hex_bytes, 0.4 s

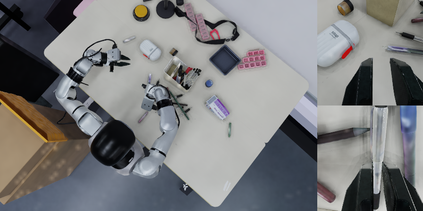R -36 1313 203, 3 100 6, -94 1 35, 8. L -149 1195 330, 86 51 0, 1 -1 -100, 16. Camera 1328, -1 99 11, 100 1 0

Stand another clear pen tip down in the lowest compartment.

7FF8027237EF8067F3FFF800800800800800800CE3
